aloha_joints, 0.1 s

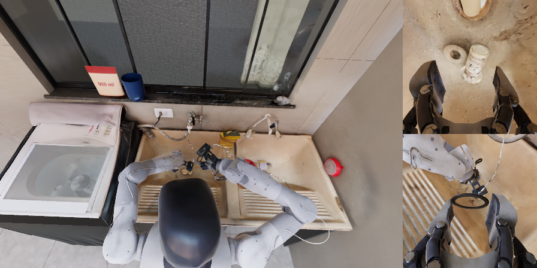R joints 19 -32 2 -123 15 15 46, 419 -41 446, 52 67 -53, 79 -61 0, 49. L joints -1 -79 39 -63 32 -31 -38, 560 138 96, 31 9 -95, -94 20 -29, 73. Camera -86 -35 1292, 63 -1 -78, 3 -100 3
[-0.017, -1.383, 0.673, -1.107, 0.563, -0.549, -0.671, 0.58, 0.326, -0.554, 0.035, -2.152, 0.262, 0.260, 0.805, 0.39]

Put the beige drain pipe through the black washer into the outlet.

[0.012, -1.480, 0.637, -1.081, 0.466, -0.456, -0.813, 0.58, 0.326, -0.554, 0.035, -2.152, 0.262, 0.260, 0.805, 0.33]
